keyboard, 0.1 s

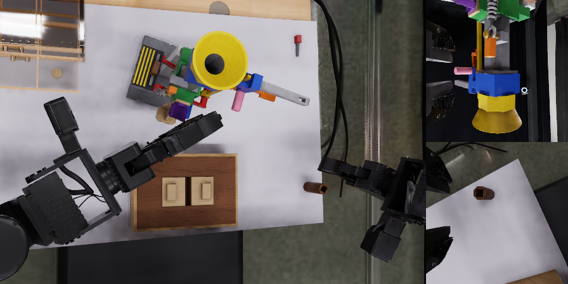R 504 728 -31, -5 99 10, -92 -8 38, 47. L 175 568 55, 87 -2 49, 0 -100 -4, 28. Camera 876, 30 95 4, 95 -30 0

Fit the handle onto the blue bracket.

R> d2 s4 k1 L> x1
